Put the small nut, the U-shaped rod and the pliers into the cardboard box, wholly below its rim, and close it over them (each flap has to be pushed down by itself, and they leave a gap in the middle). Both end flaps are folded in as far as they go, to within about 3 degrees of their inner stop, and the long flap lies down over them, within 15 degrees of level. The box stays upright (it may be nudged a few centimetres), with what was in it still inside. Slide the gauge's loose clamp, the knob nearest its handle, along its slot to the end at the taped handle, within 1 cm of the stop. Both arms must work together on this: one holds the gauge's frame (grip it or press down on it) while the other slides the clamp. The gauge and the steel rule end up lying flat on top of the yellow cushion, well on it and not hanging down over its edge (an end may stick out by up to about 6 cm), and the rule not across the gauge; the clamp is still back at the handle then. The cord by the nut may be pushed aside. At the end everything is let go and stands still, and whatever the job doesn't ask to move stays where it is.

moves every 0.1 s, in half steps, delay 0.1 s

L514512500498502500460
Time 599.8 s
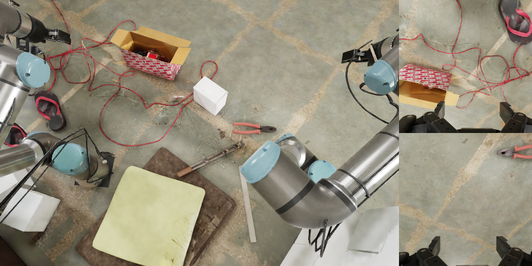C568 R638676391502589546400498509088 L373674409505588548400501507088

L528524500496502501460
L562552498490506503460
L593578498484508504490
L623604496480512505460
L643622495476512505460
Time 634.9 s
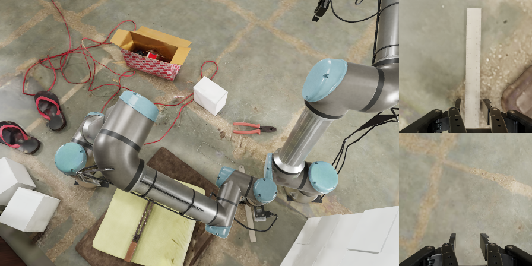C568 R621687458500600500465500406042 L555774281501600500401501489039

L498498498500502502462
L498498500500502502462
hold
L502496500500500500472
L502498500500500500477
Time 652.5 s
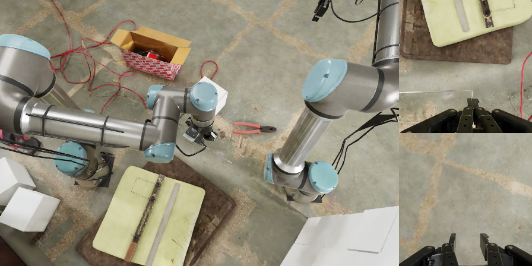C568 R621687458500600500465500406042 L501720337498600501417498555003

L323486637503488508497
L321492637503490508497
L319496637505490507497
L319498639505490507497
L319500639505488507497
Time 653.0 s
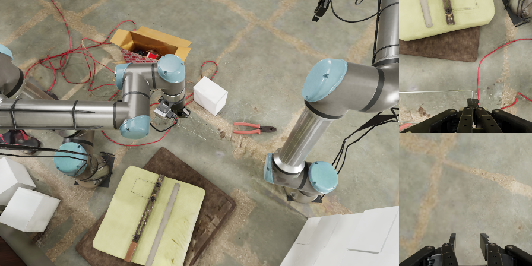C568 R621687458500600500465500406042 L474717357495600502414494550003

L321500643503488508497
L324500647503488508497
L333500656503488508497
L342500662503488508497
L358500674503488508497
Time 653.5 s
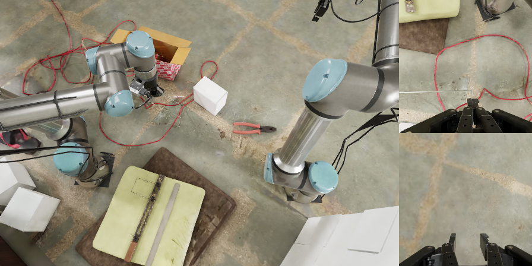C568 R621687458500600500465500406042 L448716380491600504411490545003

L369500685503490508497
L391498698503490506497
L407498706503492506497
L430498715503492504497
L447500721503494504497
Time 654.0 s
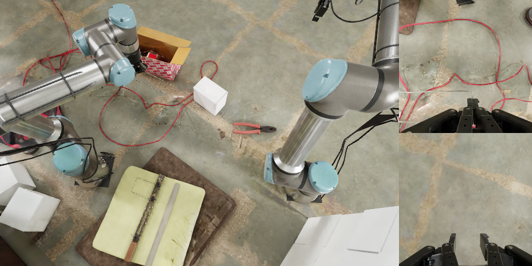C568 R621687458500600500465500406042 L430716407487599505409486540003

L462500725503494504497
L472502728503494504497
L479504719503494504497
L482508710501494504497
L486524679501494504497
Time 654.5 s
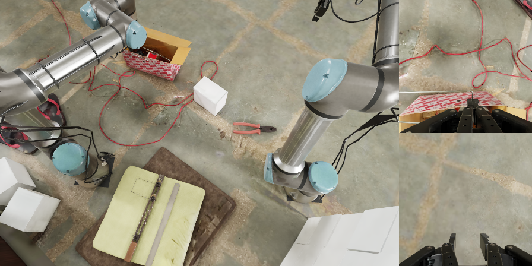C568 R621687458500600500465500406042 L425715440485599506408484537003

L488542653
L491574610
L494602577
L496626547
L498642527
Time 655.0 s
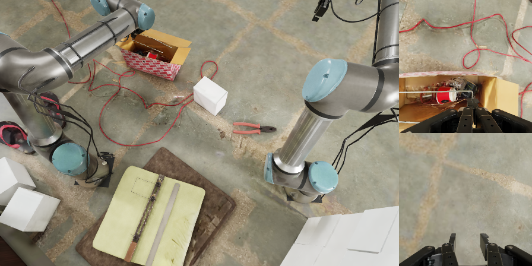C568 R621687458500600500465500406042 L424722462484599506408483535003

L498650512
L497652506
L498636502
L498620500
L498592498
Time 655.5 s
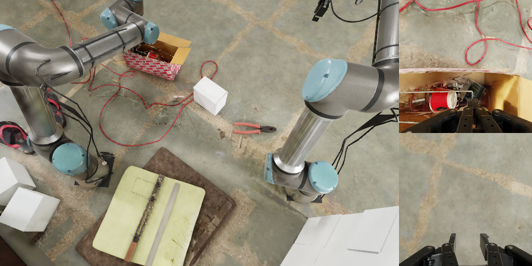C568 R621687458500600500465500406042 L424743464484599506408483535003

L498572498
L498548498
L498532500
L498520500
L498512500
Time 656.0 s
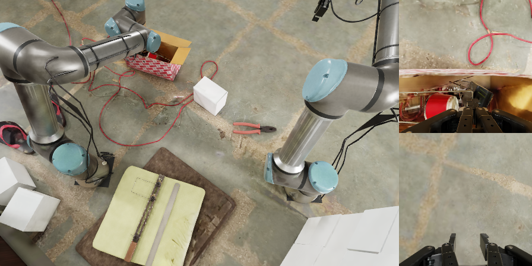C568 R621687458500600500465500406042 L424752464484599506408483535003

L498508500
L498506498
L498506498
L498504498
hold
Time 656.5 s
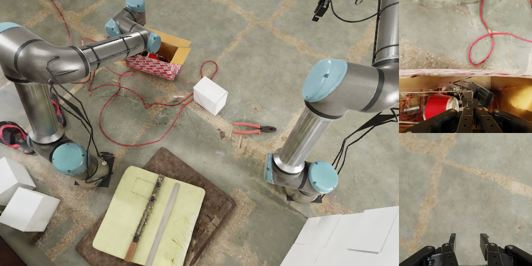C568 R621687458500600500465500406042 L423754464484599506408483535003

hold
hold
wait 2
L500500500500500500514
L500500500500500500508
L500500500500500500508
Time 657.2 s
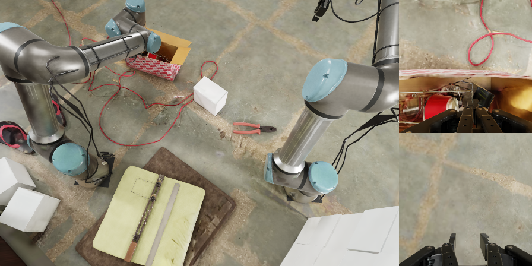C568 R621687458500600500465500406042 L423754464484599506408483535003

L500500500500500500508
L500478500
L500458500
L500410502
L503366504
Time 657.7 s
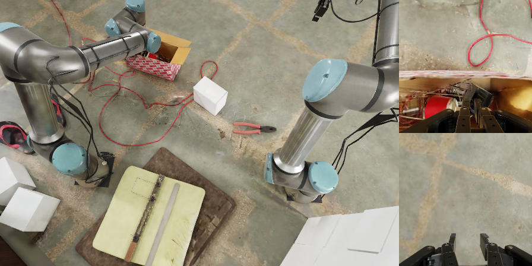C568 R621687458500600500465500406042 L423752464483598505408483535011

L506346499
L511336494
L531362478502506498500
L552388465503514494500
L589430438505524489500
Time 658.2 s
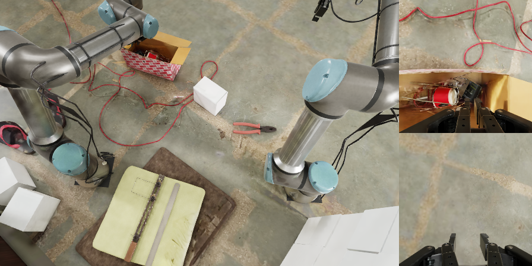C568 R621687458500600500465500406042 L424732463484599505408483535011

L618464416504534485500
L647492392504540483500
L667510377504546481500
L678518367504548481500
L683524362506550481500
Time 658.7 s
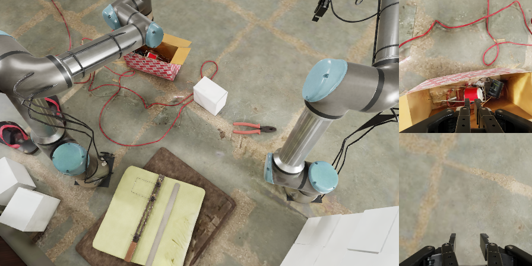C568 R621687458500600500465500406042 L442727450492599509414488550011

L687526360505550479500
L689526360505550479500
L689528360505550479500
L691528357503552479500
L691528357503552479500
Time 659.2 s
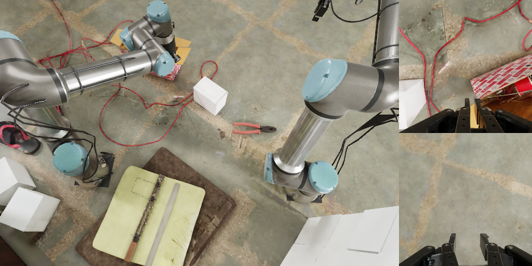C568 R621687458500600500465500406042 L471731430505599512429495570011

L691528357503552479500
L689528358503552479500
L689530356504550481500
L689530356506550481500
L689530356506550481500
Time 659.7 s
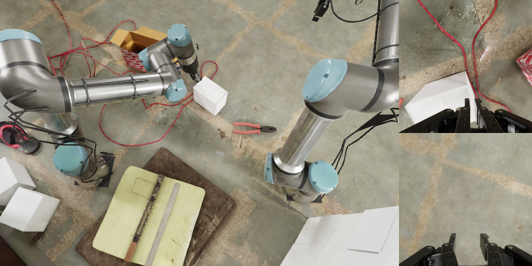C568 R621687458500600500465500406042 L499735409518598511450500587011

L691530355505552479500
L691530355503552479500
L693528357503552479500
L691528357503552479500
L693530359503552479500
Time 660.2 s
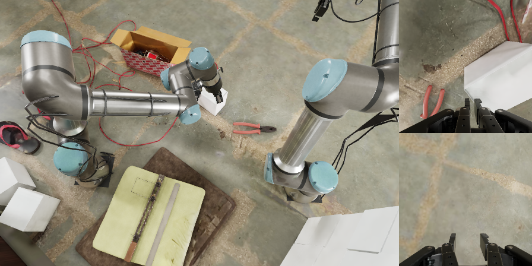C568 R621687458500600500465500406042 L527740388530595507475501597011

L694534363505552479500
L687542386504544481500
L678548410504536485500
L650550442503524490500
L622548465501516494500
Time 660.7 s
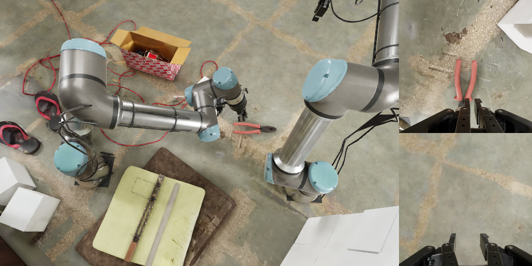C568 R621687458500600500465500406042 L555746370540592500499500600011

L591540484499508496500
L566532495
L542522500
L526512501
L516506500
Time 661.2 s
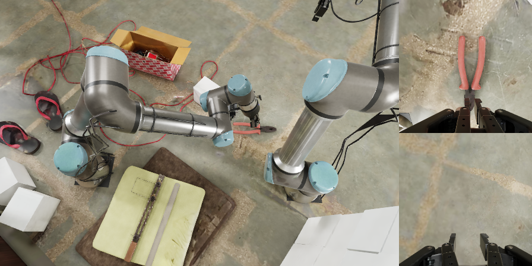C568 R621687458500600500465500406042 L569752367542591498504500600011

L508502499
L506500499
hold
hold
hold
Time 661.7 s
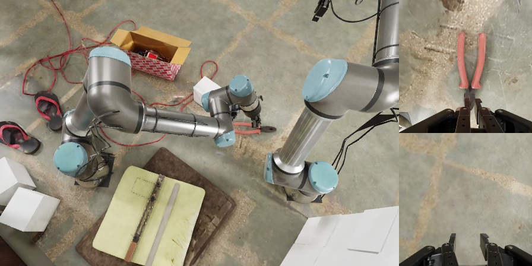C568 R621687458500600500465500406042 L570752367542591498504500600011

hold
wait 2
L500518500502500500540
L500538500502500500540
L500566500500500500540
L498590500500500502540
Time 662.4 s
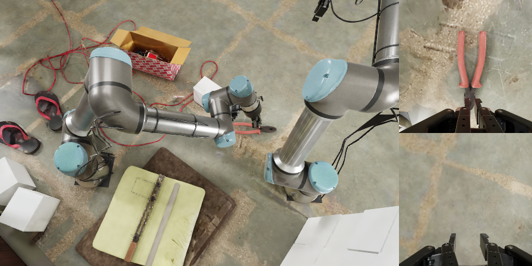C568 R621687458500600500465500406042 L571754367543590498504500600016

L498592500500500502540
L498590500500500502532
L498576500500500500518
L498564500500498500516
L496552501500498500509
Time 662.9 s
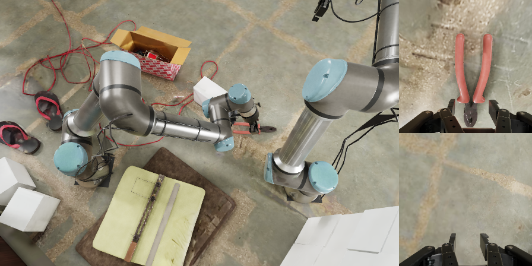C568 R621687458500600500465500406042 L571766367542591498504500600062

L496542501
L496532503
L496526503
L498520502
L498516500
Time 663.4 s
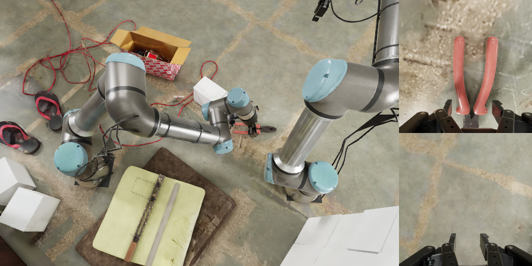C568 R621687458500600500465500406042 L571772367543590498504500600068

L498512500
L496508501
L496506501
L496504501
L498504500
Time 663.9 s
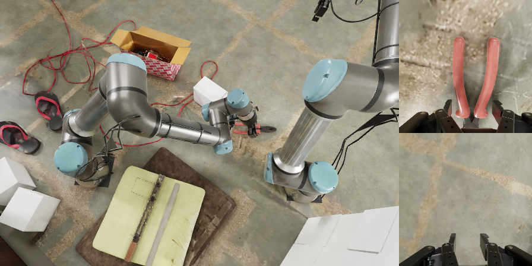C568 R621687458500600500465500406042 L571773367542591498503500600068

hold
hold
hold
hold
hold
L500498500500502500460
